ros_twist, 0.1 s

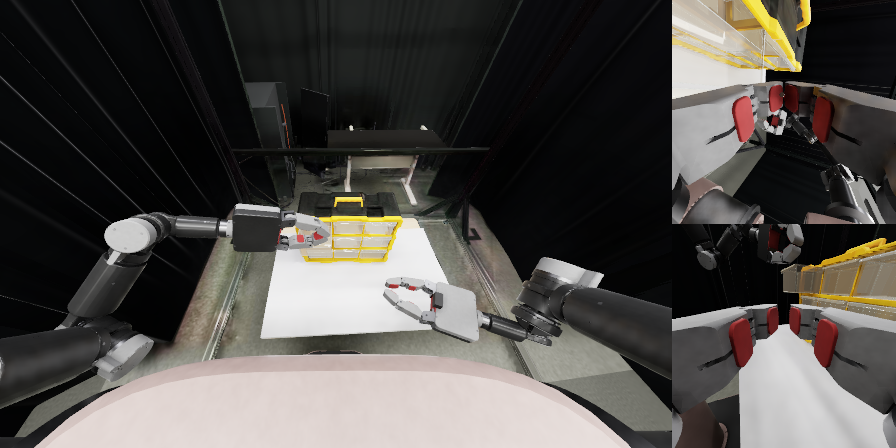R 333 -174 191, 37 93 -4, 93 -37 0, 23. L 447 21 340, 20 -92 -34, 8 -33 94, 10. Base. Camera 78 -1 807, 66 -1 -75, -1 -100 0

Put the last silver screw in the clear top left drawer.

right_twist: {linear: {x: 0.000, y: 0.000, z: 0.000}, angular: {x: 0.00, y: 0.00, z: 0.00}}
right_gripper: {position: 0.024}
left_twist: {linear: {x: 0.032, y: 0.018, z: -0.003}, angular: {x: 0.00, y: 0.00, z: 0.00}}
left_gripper: {position: 0.010}
cmd_vel: {linear: {x: 0.000, y: 0.000}, angular: {z: 0.00}}
